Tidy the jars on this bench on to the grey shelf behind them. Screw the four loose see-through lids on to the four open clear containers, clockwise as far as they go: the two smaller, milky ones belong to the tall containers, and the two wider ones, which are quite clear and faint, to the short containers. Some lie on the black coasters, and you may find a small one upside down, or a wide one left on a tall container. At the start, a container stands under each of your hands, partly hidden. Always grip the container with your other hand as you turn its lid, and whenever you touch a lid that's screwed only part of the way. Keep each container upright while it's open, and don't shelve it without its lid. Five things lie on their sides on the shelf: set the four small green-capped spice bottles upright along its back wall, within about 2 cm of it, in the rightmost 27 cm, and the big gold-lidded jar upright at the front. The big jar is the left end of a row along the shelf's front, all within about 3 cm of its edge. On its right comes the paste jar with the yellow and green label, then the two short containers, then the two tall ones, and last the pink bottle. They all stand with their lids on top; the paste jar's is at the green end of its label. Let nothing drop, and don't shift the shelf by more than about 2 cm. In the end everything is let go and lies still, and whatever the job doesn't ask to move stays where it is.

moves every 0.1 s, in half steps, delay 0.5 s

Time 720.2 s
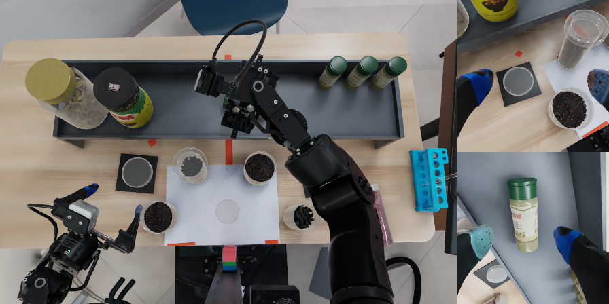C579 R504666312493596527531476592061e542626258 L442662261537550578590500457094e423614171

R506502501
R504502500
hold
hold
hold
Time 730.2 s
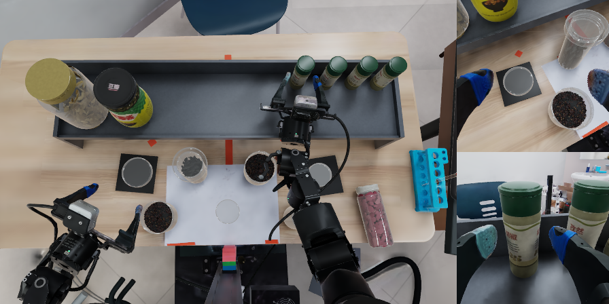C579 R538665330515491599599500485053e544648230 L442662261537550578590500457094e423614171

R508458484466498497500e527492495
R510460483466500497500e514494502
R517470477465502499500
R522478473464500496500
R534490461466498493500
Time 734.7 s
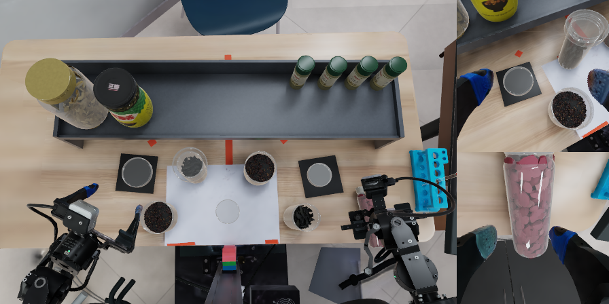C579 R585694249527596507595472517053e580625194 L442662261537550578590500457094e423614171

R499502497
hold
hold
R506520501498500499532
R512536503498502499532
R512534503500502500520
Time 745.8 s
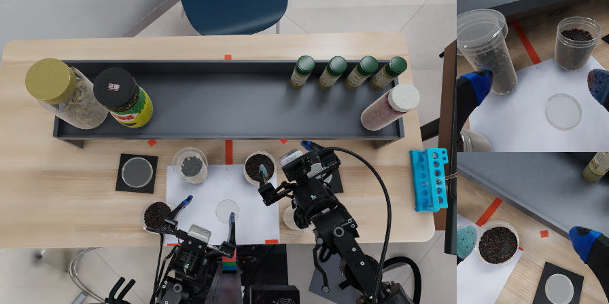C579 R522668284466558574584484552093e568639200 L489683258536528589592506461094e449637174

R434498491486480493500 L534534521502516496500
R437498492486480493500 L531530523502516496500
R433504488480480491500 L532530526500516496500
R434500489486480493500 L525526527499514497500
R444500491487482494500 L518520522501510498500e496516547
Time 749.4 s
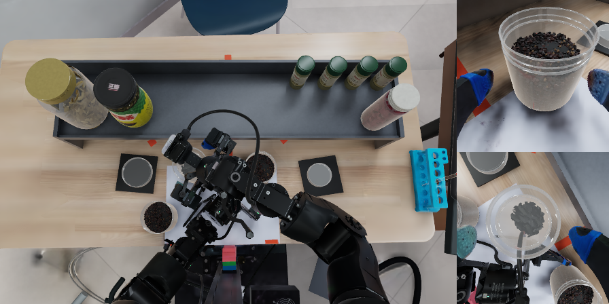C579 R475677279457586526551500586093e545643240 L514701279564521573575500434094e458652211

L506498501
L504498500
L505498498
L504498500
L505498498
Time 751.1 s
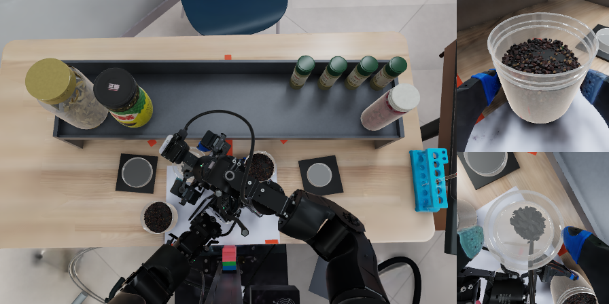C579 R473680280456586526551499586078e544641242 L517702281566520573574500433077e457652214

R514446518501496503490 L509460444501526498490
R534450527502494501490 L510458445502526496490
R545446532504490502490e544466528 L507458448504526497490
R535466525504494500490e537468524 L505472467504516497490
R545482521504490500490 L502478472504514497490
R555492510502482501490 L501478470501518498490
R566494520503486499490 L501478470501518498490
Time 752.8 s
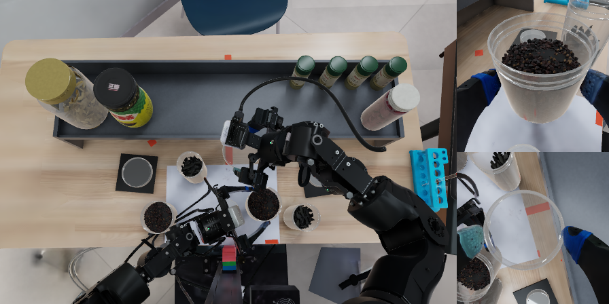C579 R505666282451586512521498598078e571627240 L517688255591522534535499406077e437648207

R539506441500486500490e538456456 L505490498502520496490
R535510450499488497490e531456464 L505494504501516498490
R528512456498488499490 L503502508502514501490e498496541
R522512468499490502490 L506504507503514499490e499494544
R521514470498490499490 L505504509503512499490
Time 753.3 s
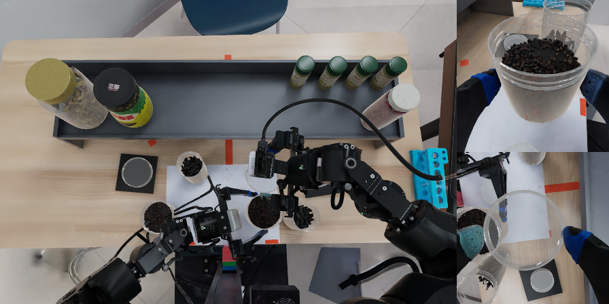C579 R516665269450587505507498600078e582620231 L518684252596522520521500402077e434646210

R516510476498492499490 L502504510500508500490
R509506482 L505498503499506497490
R508508484498496499490 L505498503502506496490
R507508486497494501490 L505500504501506498490e502494529
R509510486497494501490 L506500507501506498490e502492534
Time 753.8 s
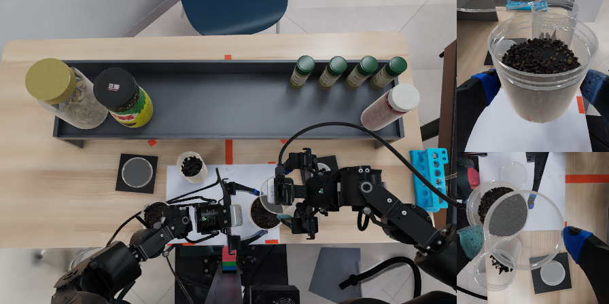C579 R523668260450587501499498600078e588613223 L518686252597523508508501400077e434646217

R511508490500494500490 L503500508501506498490
R513510491 L501504507501506498490
R510506494 L505500504
R506504496 L504496502
R504502497 L502494501
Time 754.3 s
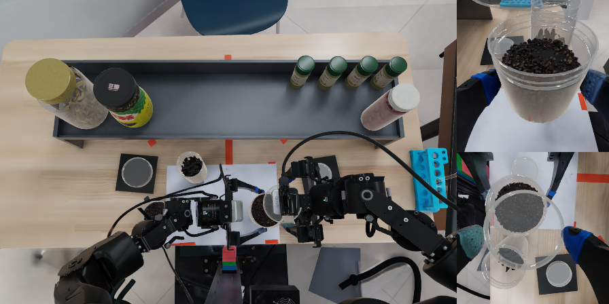C579 R524670256449586498494499600078e589610222 L520686253598522502502501400077e435645222

L503494499
hold
hold
hold
hold
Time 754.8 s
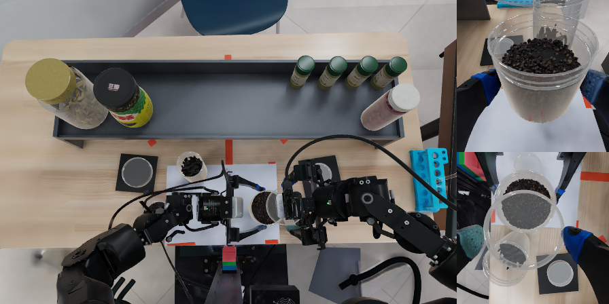C579 R525671255449586498493498600078e590607221 L520687254598522500500501400077e436645225

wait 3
R483502499
R466504497
R460504496
R466502497
R481508498
R487514498
R496522500
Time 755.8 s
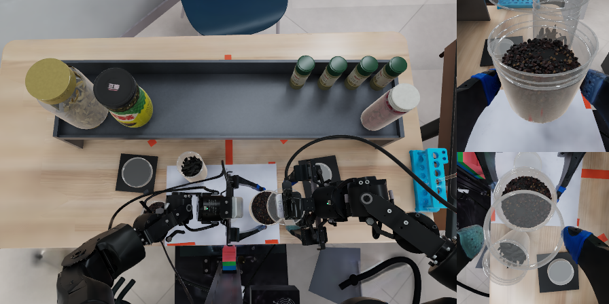C579 R525671255450587498493499600078e589608222 L520687254598521500500501400077e436645225

R497524501
R497516501
R498514499
R501518503
R504522502
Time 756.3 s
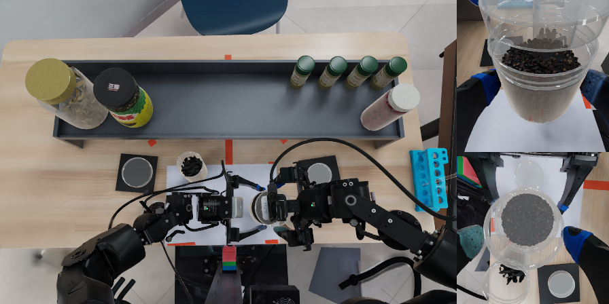C579 R519674254449586497492499600078e587612225 L520687254598521500500501400077e436645225

R504520500
R502516501
R499510502
R499508502
R500506500499514497490 L501498503498488499490
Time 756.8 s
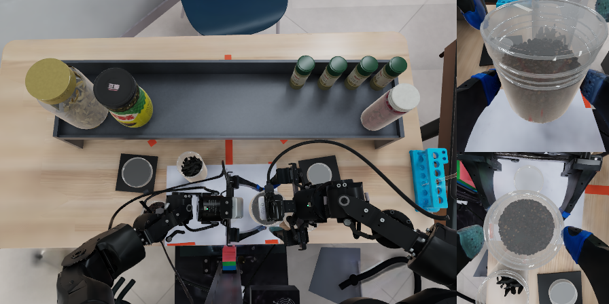C579 R517678254448585497492499600078e587614226 L520687254598521500499501400077e436645225

R502506501499528497490 L501498503501476498490
R502504496499532497490 L504496497499470497490
R504502497499534497490 L504494497499470497490
R502500496498534499490e503506475 L503492499499470497490
R501500498500534500490e503508475 L503492499499472497490
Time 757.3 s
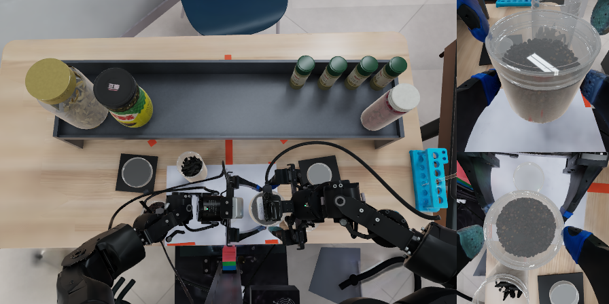C579 R517679254448585498494499600078e586616226 L520688254597523501501501400077e436645224

R503502499500534500490 L502492501499470497490
R504502497498534499490 L502494501501470498490
R504502497499534497490 L504494502499470497490
R505502498499534497490 L504494502499470497490
R504502497499520497490 L504494502501482498490
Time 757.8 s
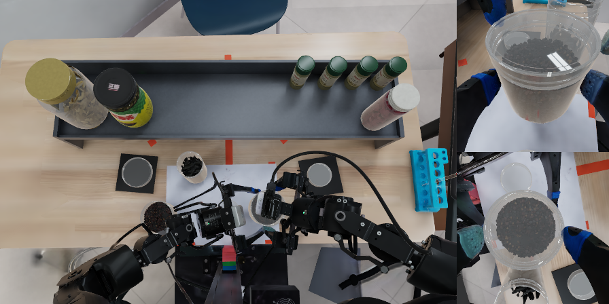C579 R517679255450585514525499597078e587616222 L519688254593523528528501404077e435646214

R503502499499508497490 L504494502501492498490
R504502502 L502494505
R504502502 L502494505
R504502502 L502494505
R504502502 L502494505
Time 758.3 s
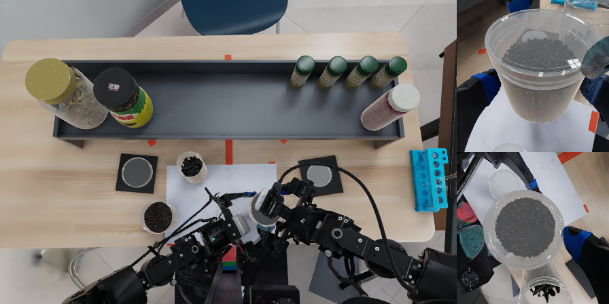C579 R517679255454585526548499588078e587616219 L519688254586522546547501412077e436647207

R504502502 L500494504
R504502502 L501494503
R504502502 L501496503
L501496503
L501496503
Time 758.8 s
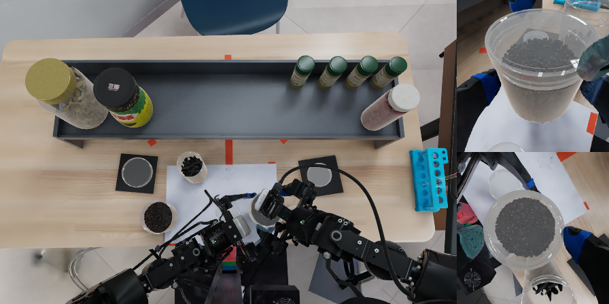C579 R517679255455585526550499587078e587616219 L519688254585522548549501413077e436647206

R503496499498500499517 L502496501
R503492499498500499517 L502496501
R500490500500500500513
R492490503 L496516494495502506490
R488490503504484506500 L496516494496514505490
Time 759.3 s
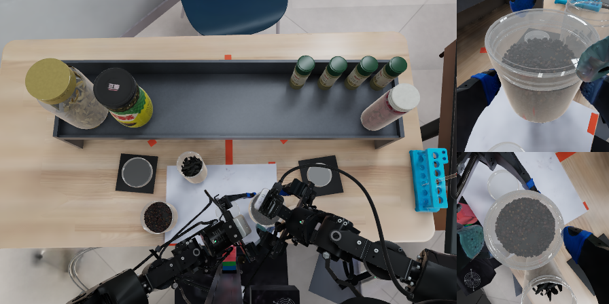C579 R517679255455585527550499587078e587616219 L519688254585522548550501413077e437647206

R488490503502470505500 L496510494498526504490
R493492506502466505500 L496506500501530503490
R495492506503466504500 L494508499500528504490
R494494504503464504500 L496506498501528503490
R495494502501464503500 L496506500501530503490
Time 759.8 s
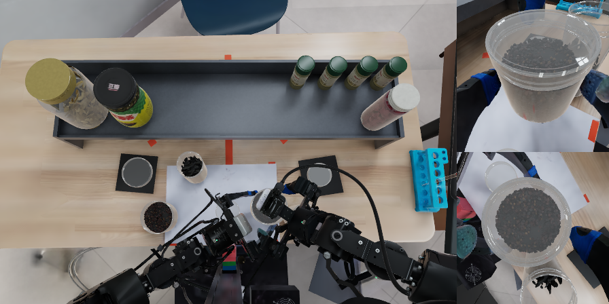C579 R519680254458587524549500587094e587616219 L521686255585520548549500413077e437647207

R493494501500464504500 L496508500501530503490
R490492502502464505500 L494508499500530504490
R489492504502466505500 L495510497500530504490
R488492501500466504500 L496510500500530504490
R488492501500478504500 L497510501500516504490
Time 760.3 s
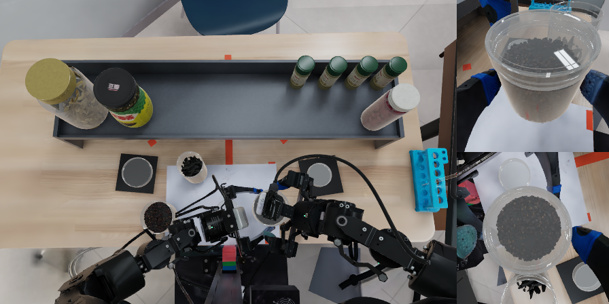C579 R519680254452587511523500597094e587615221 L521685254595519525526500403077e435646215

R488492501502492505500 L498508499
R490492498500496504500 L498508495
R491492496499496506500 L498508495
R491492496499498506500 L498508495
R491494496 L498508495
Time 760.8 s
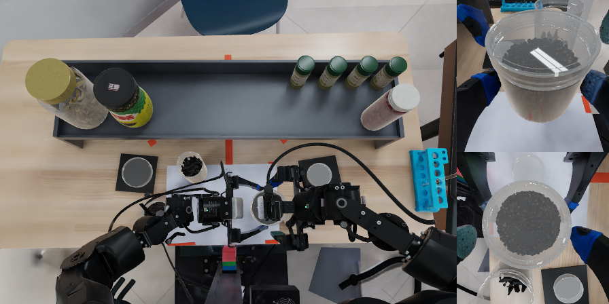C579 R519680254451587498495500600094e586617224 L520686254598520502502501400077e436645224

R493496497 L498506495
R495496497 L499504497
R496496498
hold
hold
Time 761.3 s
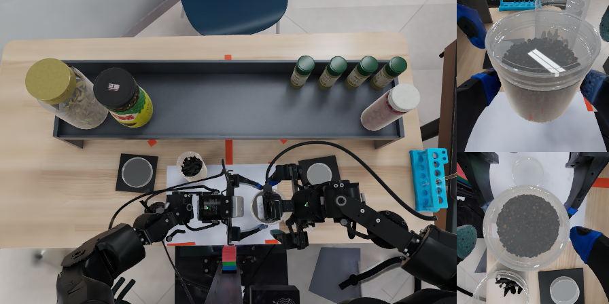C579 R518679254450587497493499600094e586617225 L520686254598521501500502400077e436645225

R498500499500498500470
R500500500500498500470
R502500501500500500482
R500500500500500500487
R498500499500500500487
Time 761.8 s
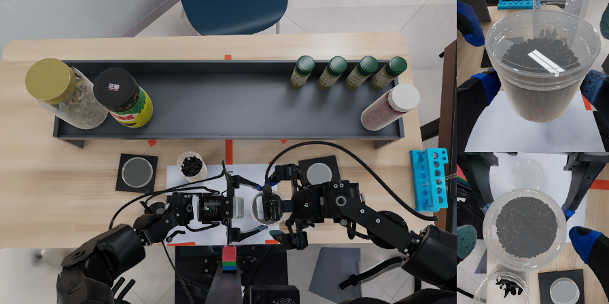C579 R518679254450586497493499600094e586617225 L520687254598522501500501400077e436645225

R500500500500500500487
R500506500
R500512500
R500510500
R501508498498514499490 L500498500499490497490
R501506498498528499490 L500498500499478497490
R500502496500534500490 L503494495499472497490
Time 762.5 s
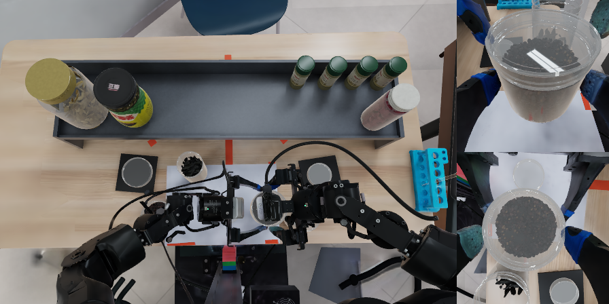C579 R518679254450586497492499600078e586617224 L520687254598522500500501400077e436645224

R502500496500534500490 L504492497499470497490
R501500498500534500490 L503492499499470497490
R500500500500534500490 L502492501499470497490
R500500500500534500490 L502490501500470496490
R502500501501536498490 L503492504500470496490
